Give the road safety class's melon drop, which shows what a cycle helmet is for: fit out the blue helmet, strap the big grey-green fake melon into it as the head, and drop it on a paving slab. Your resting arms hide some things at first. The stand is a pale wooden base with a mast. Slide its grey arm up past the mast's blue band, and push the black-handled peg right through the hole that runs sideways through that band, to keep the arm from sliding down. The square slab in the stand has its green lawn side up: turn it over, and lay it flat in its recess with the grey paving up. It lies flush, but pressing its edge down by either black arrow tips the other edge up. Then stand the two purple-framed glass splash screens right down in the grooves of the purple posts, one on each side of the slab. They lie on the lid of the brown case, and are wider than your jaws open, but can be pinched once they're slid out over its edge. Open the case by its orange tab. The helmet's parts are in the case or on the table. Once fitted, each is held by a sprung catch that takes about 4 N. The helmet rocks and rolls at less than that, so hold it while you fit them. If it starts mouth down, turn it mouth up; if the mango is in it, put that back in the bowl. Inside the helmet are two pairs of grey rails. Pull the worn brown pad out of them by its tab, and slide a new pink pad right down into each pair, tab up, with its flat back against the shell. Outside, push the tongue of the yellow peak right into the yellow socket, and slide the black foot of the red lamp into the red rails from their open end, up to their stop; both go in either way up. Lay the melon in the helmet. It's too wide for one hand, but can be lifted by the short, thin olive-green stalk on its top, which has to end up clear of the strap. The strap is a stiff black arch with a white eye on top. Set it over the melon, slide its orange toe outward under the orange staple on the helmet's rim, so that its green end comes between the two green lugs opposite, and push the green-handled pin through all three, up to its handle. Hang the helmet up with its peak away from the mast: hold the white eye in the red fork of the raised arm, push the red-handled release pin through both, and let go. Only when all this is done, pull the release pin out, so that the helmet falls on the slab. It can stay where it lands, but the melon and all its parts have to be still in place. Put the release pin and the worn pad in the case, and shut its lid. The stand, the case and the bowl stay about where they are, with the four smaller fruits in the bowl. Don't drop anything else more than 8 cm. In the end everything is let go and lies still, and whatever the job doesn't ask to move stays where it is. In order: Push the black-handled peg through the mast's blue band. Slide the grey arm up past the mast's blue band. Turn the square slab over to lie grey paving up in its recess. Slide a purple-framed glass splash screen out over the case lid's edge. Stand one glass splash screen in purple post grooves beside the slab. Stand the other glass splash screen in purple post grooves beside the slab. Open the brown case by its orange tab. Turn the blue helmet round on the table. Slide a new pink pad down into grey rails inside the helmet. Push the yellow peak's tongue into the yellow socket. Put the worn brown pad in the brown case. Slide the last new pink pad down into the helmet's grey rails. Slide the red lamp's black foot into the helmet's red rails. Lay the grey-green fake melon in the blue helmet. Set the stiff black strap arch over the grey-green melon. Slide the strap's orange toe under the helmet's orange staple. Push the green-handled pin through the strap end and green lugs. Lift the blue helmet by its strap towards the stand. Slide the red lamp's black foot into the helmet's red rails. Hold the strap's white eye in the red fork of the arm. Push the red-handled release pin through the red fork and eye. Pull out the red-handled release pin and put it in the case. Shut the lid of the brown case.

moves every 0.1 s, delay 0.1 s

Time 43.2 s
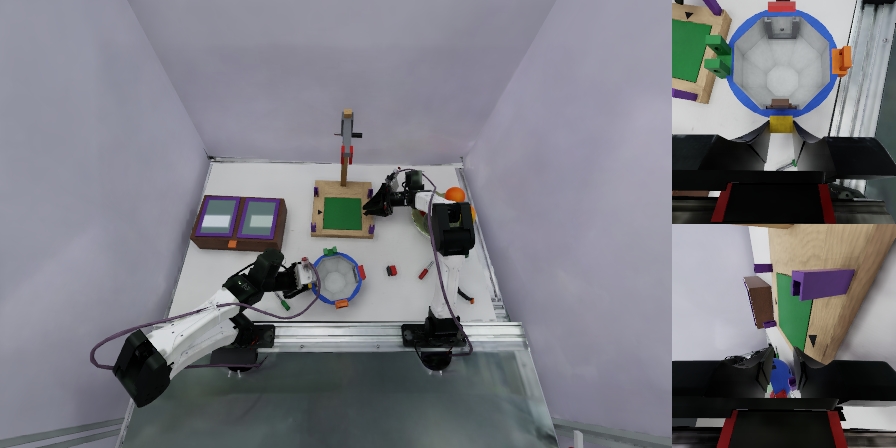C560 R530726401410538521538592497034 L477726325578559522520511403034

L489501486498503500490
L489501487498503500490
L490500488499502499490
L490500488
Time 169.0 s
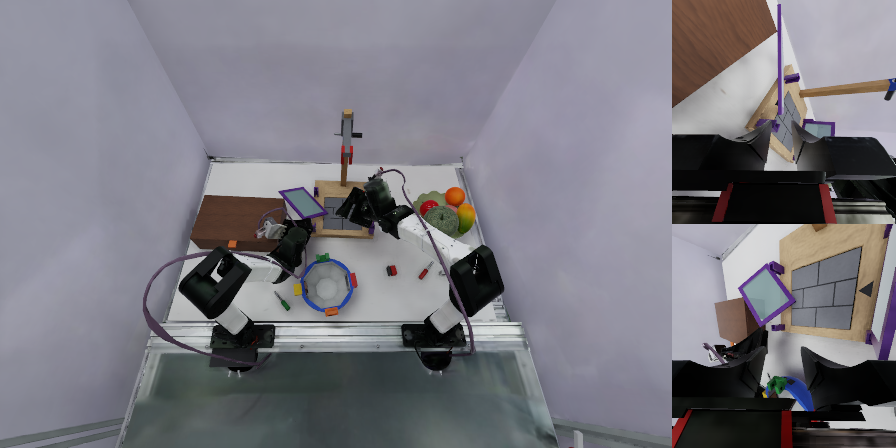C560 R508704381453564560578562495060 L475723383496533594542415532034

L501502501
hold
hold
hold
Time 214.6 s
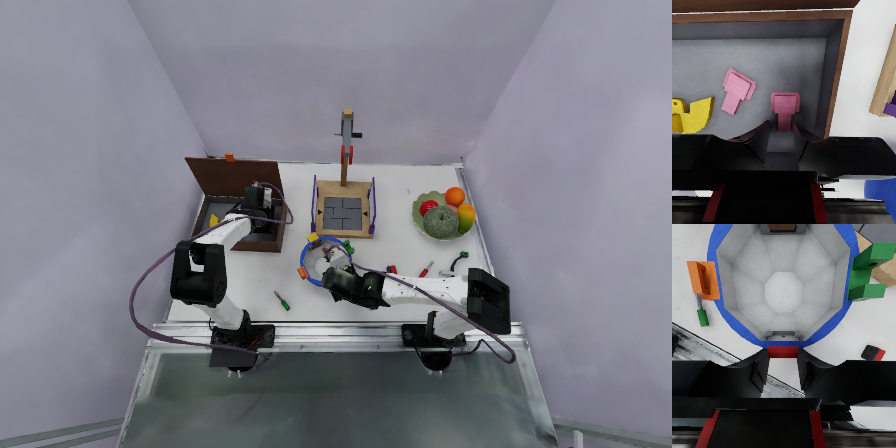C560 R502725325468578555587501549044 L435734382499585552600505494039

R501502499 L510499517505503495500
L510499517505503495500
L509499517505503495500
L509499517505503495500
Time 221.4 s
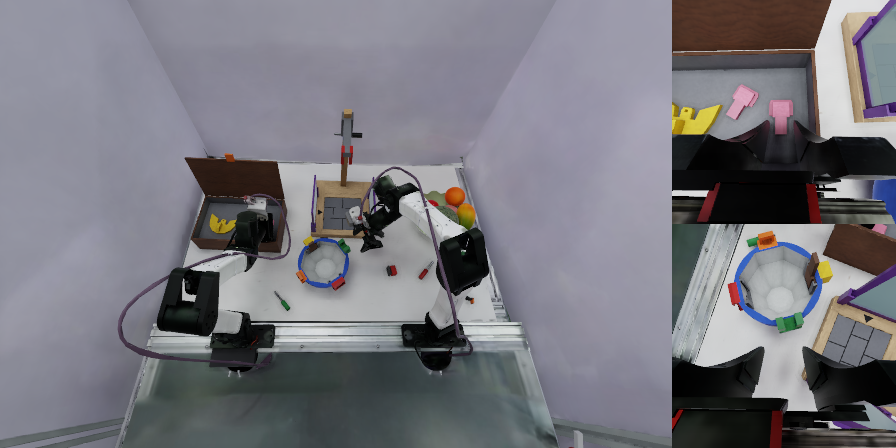C560 R519712356430567475467501594065 L436729383506551586600501492041

R498499499495490510500
R498501500495491509500
R498502499494492509500
R498502498494493509500
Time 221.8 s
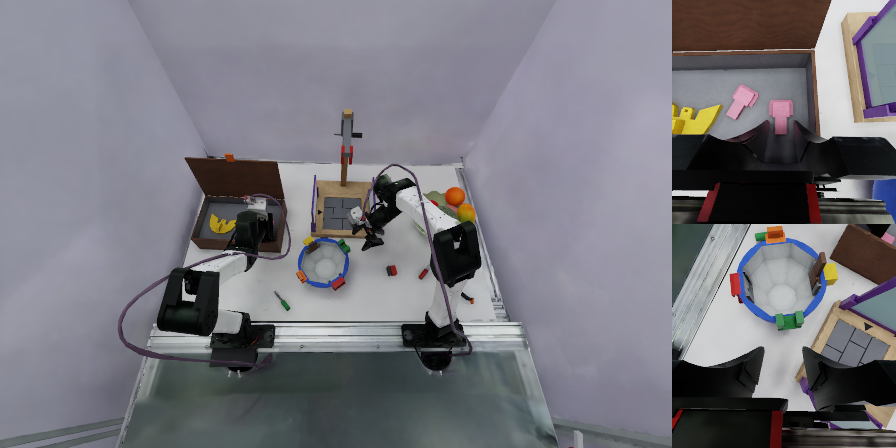C560 R520714358432566468457499590065 L436729383506551586600501492041

R498500498494494508500
R497498497493497508500
R497496496493499508500
R497495494493501507500
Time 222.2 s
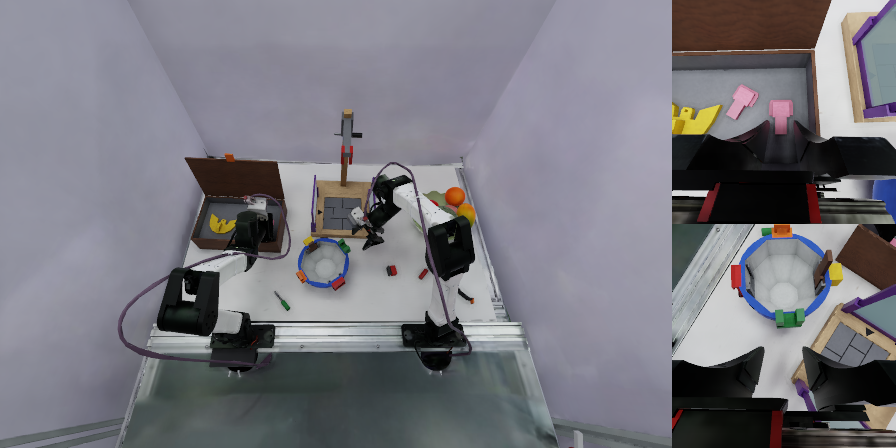C560 R520716359433565463450498587065 L436729383506551586600501492041

R497495495493502507500
R496495495493502507500
R496495495493502507500
R496496496493502506500
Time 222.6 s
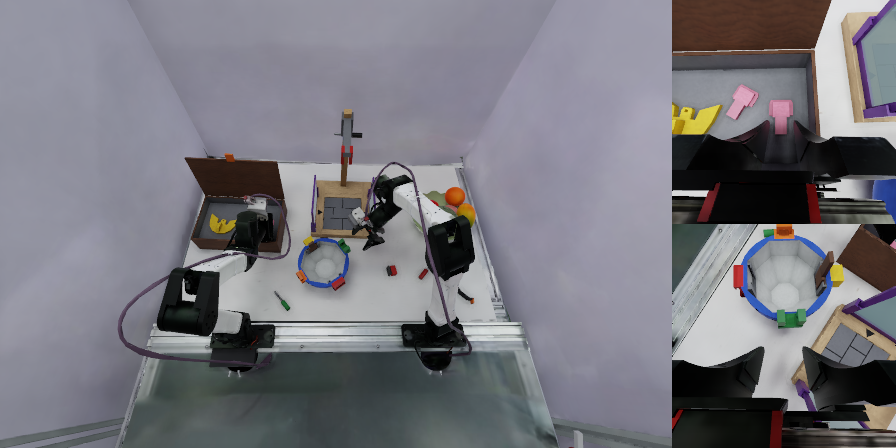C560 R520715358432563463450498587065 L436729383506551586600501492041

R496497497494502505500
R496497498496501504500
R496497499499500503500
R498497500
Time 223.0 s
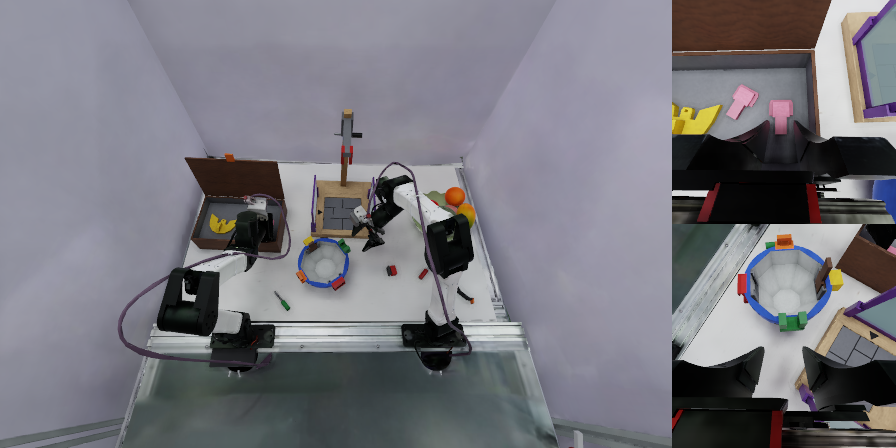C560 R520715357430559460452501588065 L436729383506551586600501492041

R499498501
hold
hold
hold
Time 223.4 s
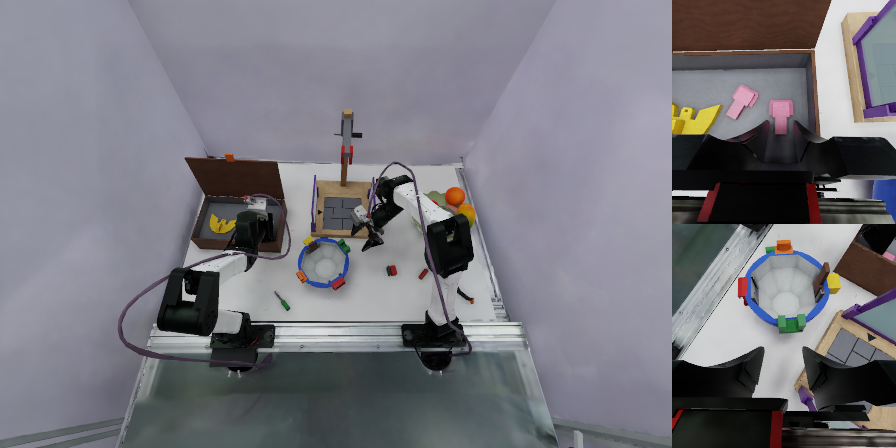C560 R519714357429558460452501588065 L436729383506551586600501492041

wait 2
R493503498501499497500 L500504499
R485506496502497495500 L499508498
R480509495502496494500 L498512498501500500500
R479510496503496493500 L498512497
R483512498502498493500 L499512496
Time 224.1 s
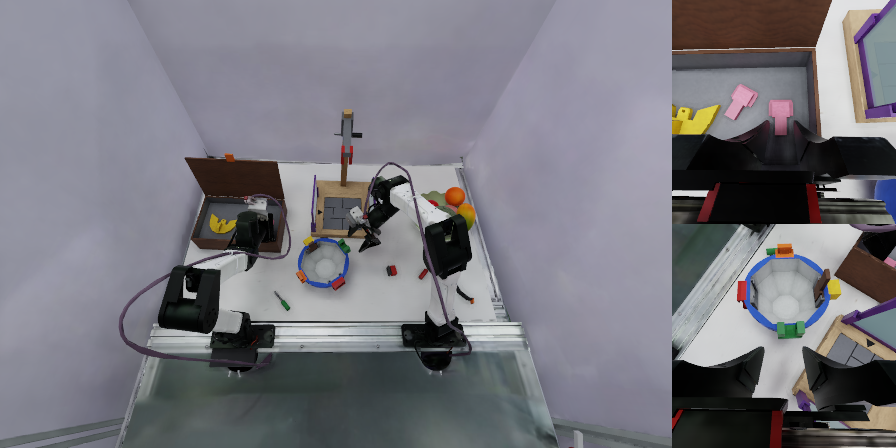C560 R515714356430559459449500586065 L436731383506552585600501492041

R491512501502500493500 L499510494
R493512502501500494500 L499508495
R493511502501500494500 L499506495
R491511501501499494500 L499507494
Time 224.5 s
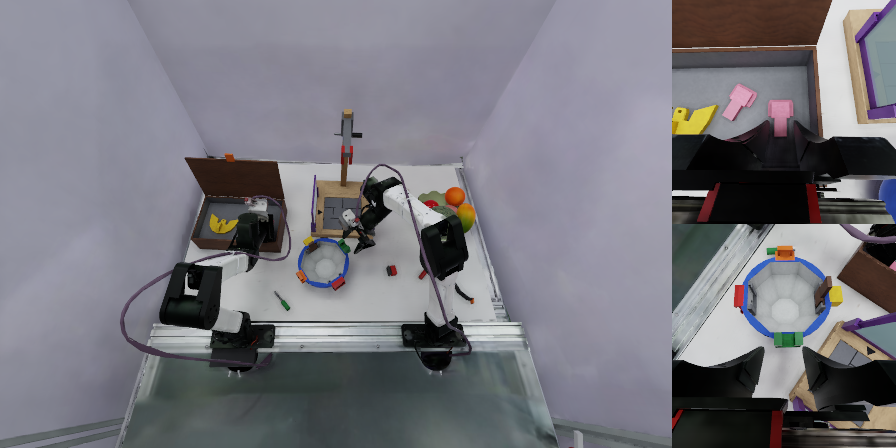C560 R512715355433561458447500585065 L437732383506550586600501492041

R490512500502499494500 L499507494
R490511499502499494500 L499508493
R492511500502499494500 L499507494
R495510501501500495500 L499504497
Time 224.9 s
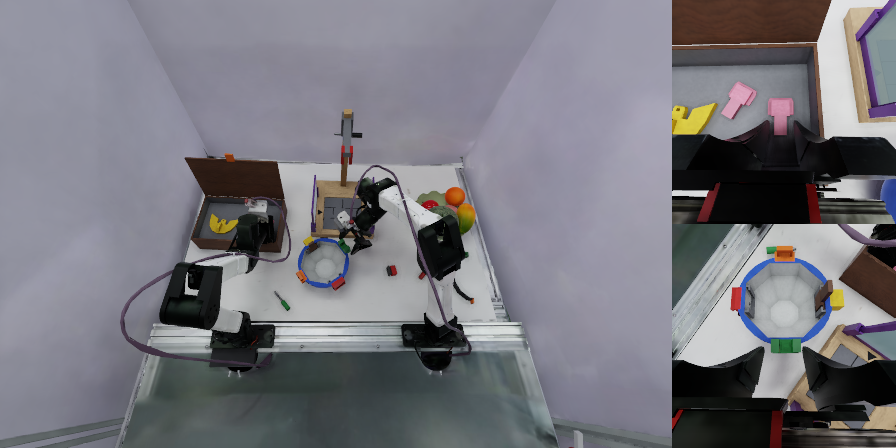C560 R509717354435563457446501584065 L436733383506550586600501492041

R497509503501500495500 L499503498
R499508503501501496500 L499503498
R499507503501501496500 L499503498
R499507501501501496500 L499504497
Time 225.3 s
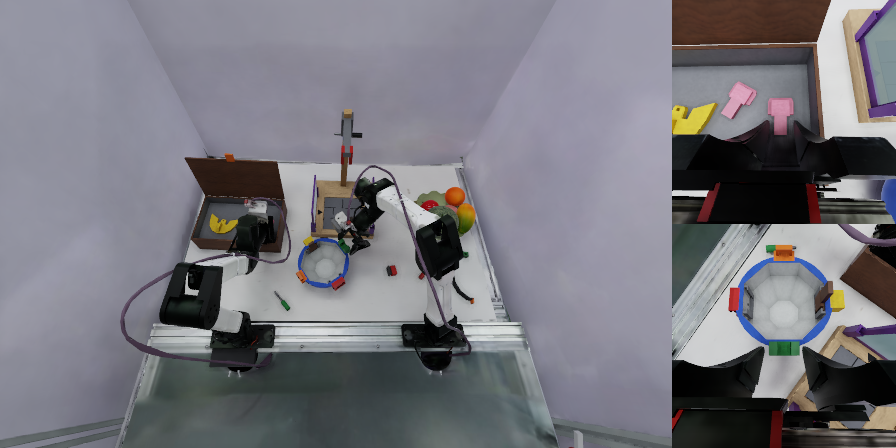C560 R508717355436564457446502584065 L436733383507549587600501492041

R499507501501500497500 L499503498
R499506501501500497500 L499503498
R500505500 L499503498
R501504500 L499503498
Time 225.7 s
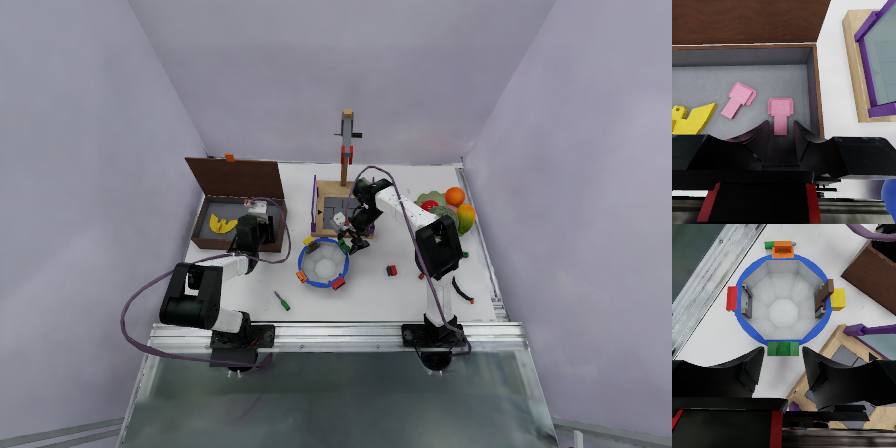C560 R508718355438566458446502584065 L436733383507549587600501491041

R501502500 L499503498
L499503498
L499503498
L499503498
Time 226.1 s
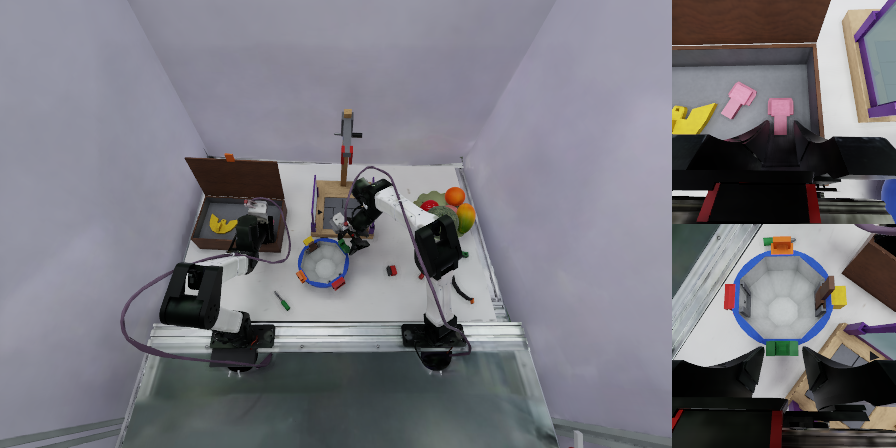C560 R508719355438567458446502584065 L436733383507549587600501491041

L499503498
L499503498
L499503498
L499503498
L500503498
L500503498
L500503498
L500503498
L500503498
R500500499500500500460 L500503498500500500460
R500500499500500500460 L500503498500500500460
R500500499500500500460 L500503498500500500470
R500500500500500500460 L500503498499500500482
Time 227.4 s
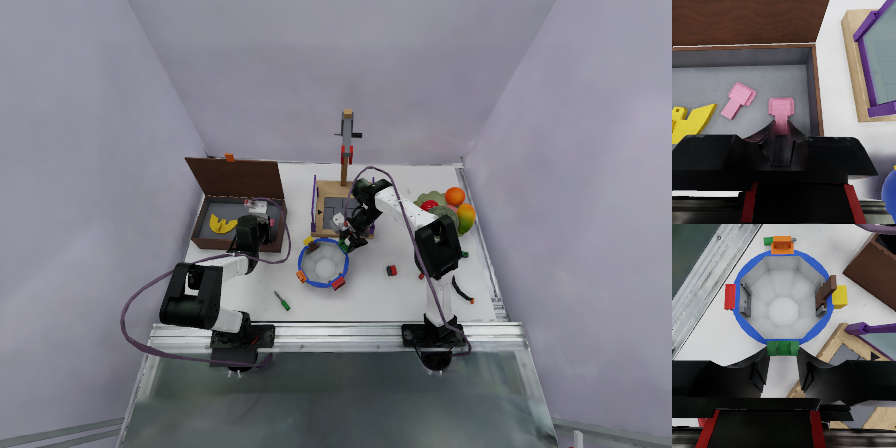C560 R508719355438567458446502584044 L437733383508549587600501491019

R500500499500500500460 L500503498499500500482
R500500500500500500460 L500503498499500500482
L500503498
L500503498
L500503498
L500503498
L500503498
L500503498
L500503498
L500503498
L501481496498499500490
L503459493497499499490
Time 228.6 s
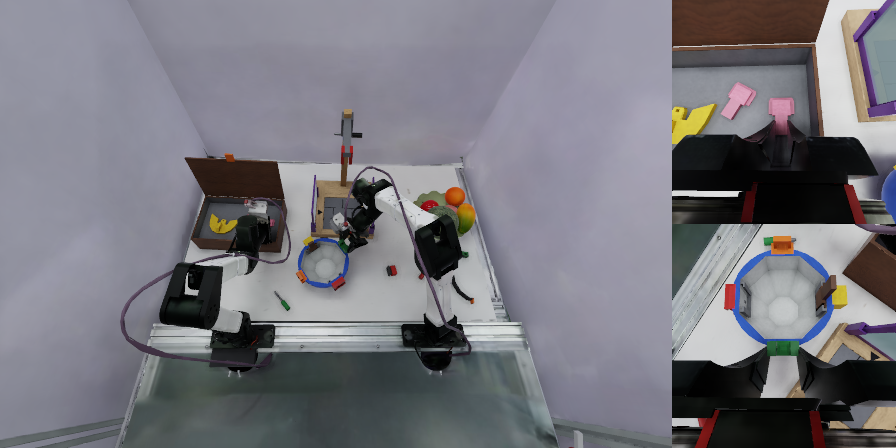C560 R508719355438567458446502584044 L437733383508549587600501491019

L512449480490497497490
L522442473487495494490
L531442468484493491490
L535450460480490489490
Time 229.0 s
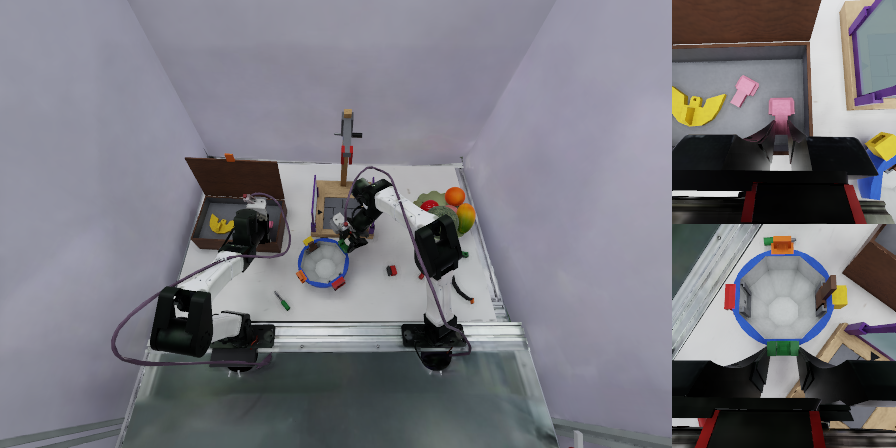C560 R508719355438567458446502584044 L440720375507561579600500491019

L531462458478488489490
L528467458479487489490
L521472468484487490490
L523473471485487490490
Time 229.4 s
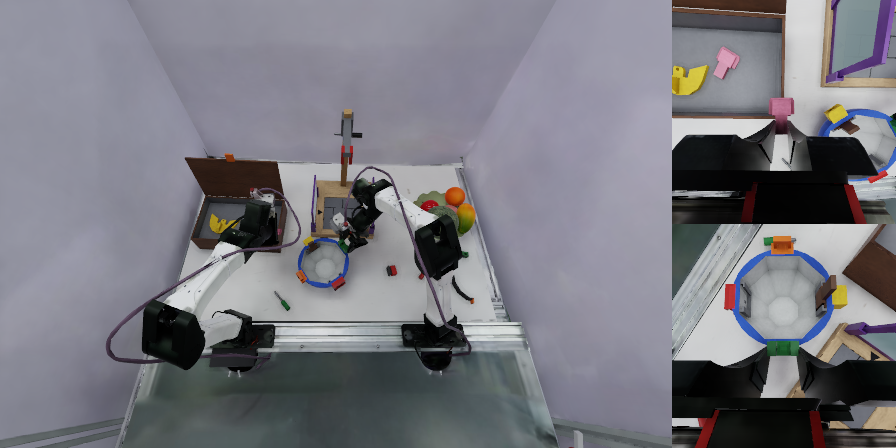C560 R508719355438567458446502584044 L448713363507577564600494496019

L527474473484486490490
L525476482489488491490
L528477482488488490490
L530479480486487489490
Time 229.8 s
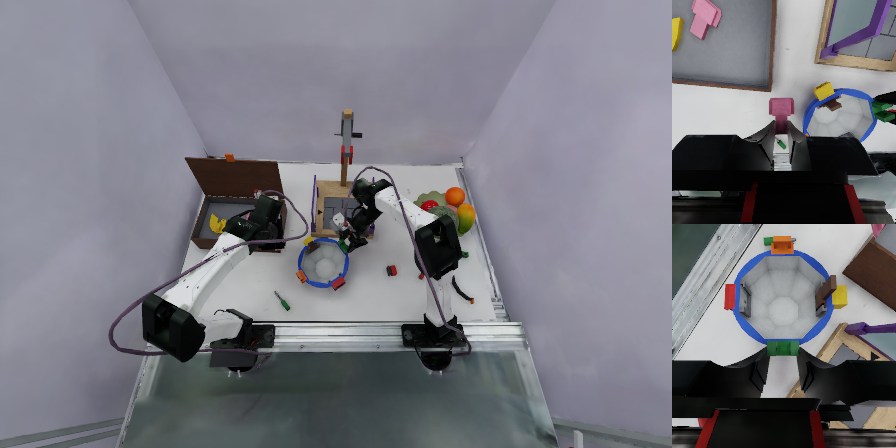C560 R508719355438567458446502584044 L454709353505588548599491505019

L537479478483487487490
L544480477481487486490
L544483475480487485490
L545485475479486485490
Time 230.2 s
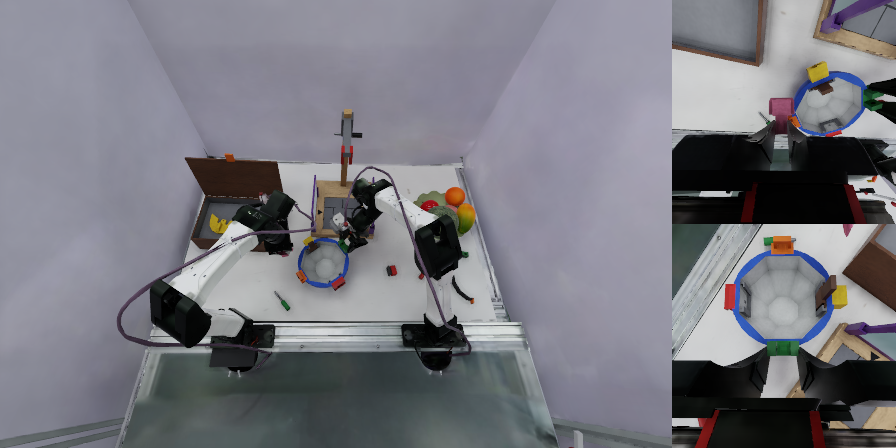C560 R508719355438567458446502584044 L461707345506596529598489516019

L545486476478486485490
L547485478478486485490
L548485481478487485490
L549485482478487485490
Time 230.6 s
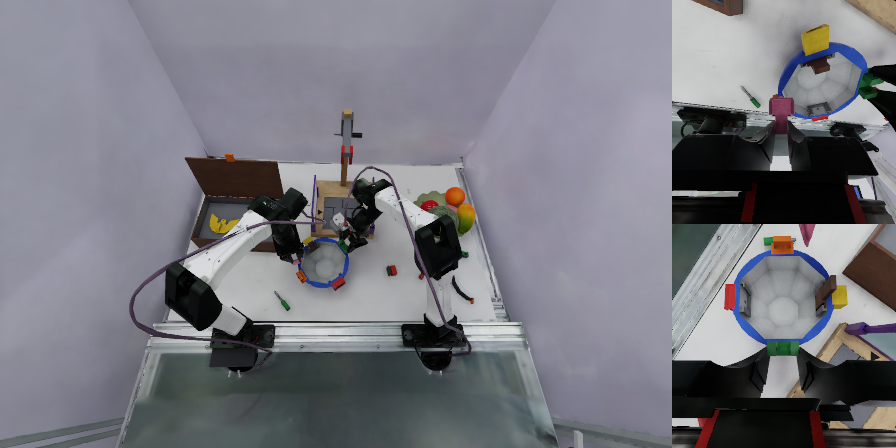C560 R508719355438567458446502584044 L471706338510599505595489529019

L549484485478487485490
L549484487477487485490
L550483489477487485490
L548483491478488486490
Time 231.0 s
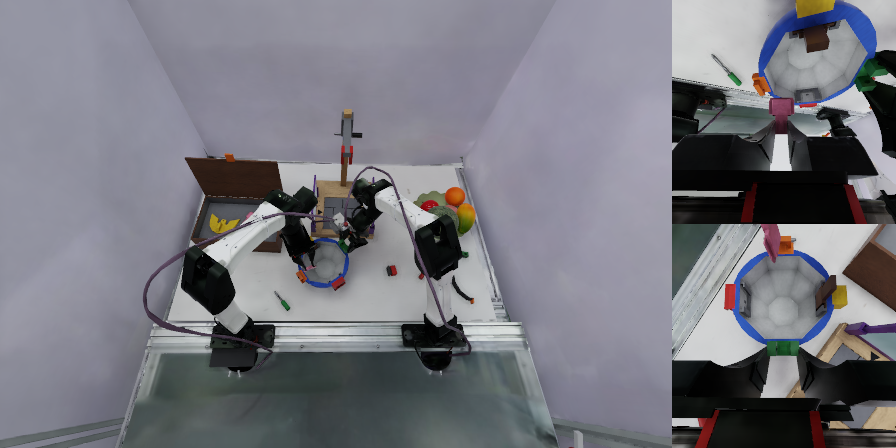C560 R508719355438567458446502584044 L481706333518597483591490541019

L540483493483490488490
L536483494486491489490
L532484495488492490490
L530485496490493490490
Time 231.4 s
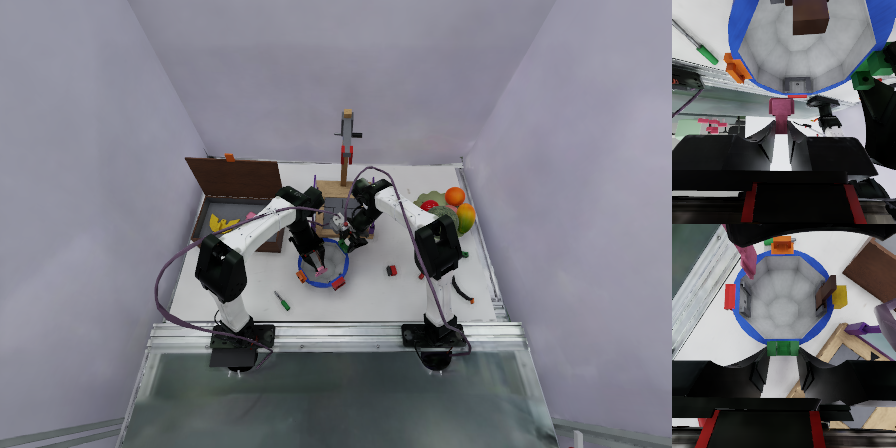C560 R508719355438567458446502584044 L489706331527590466587493550019

L526489498493495492490
L522491499496495493490
L520492501498496494490
L518495502500496494490
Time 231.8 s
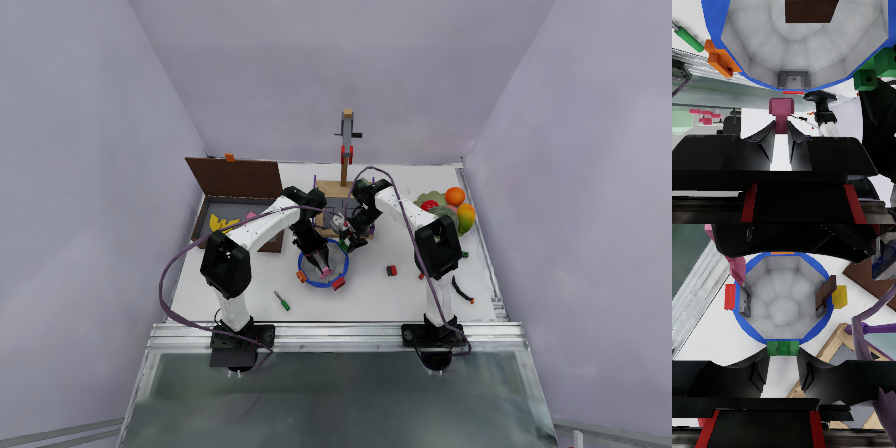C560 R508719355438567458446502584044 L492706330529587461585495552019

L517498502501497494490
L517500502501497494490
L516499501500497495490
L516496502501497495490
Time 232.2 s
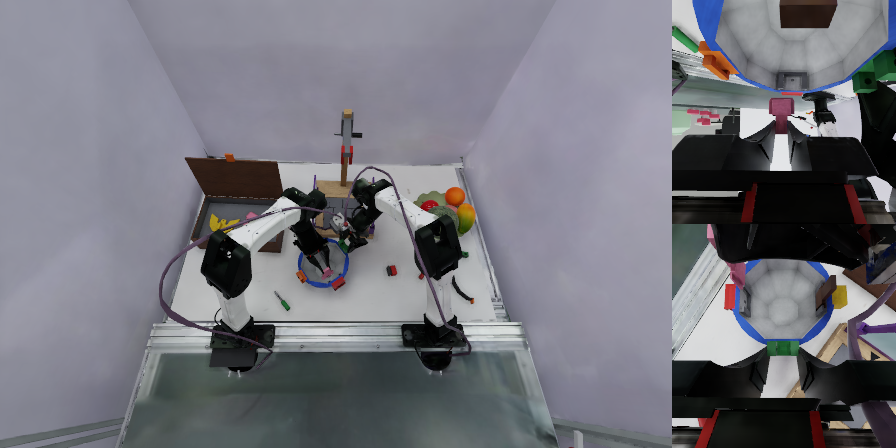C560 R508719355438567458446502584044 L493708330530587461585494553019

L515495502501497495490
L515494501500497496490
L514494501500497496490
L514494500500497496490
